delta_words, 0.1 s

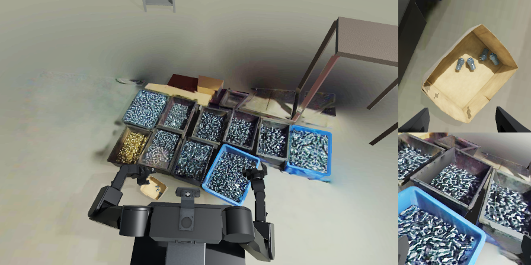R 357 1238 570, 5 35 93, 96 -27 5, 99. L -322 1380 525, 32 95 6, 20 -1 -98, 59. Camera 1577, 1 84 55, 100 -1 0

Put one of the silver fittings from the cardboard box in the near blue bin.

R right 3 down 2 near 1 tipaway 0 L left 5 away 1 tipleft 1 open 1
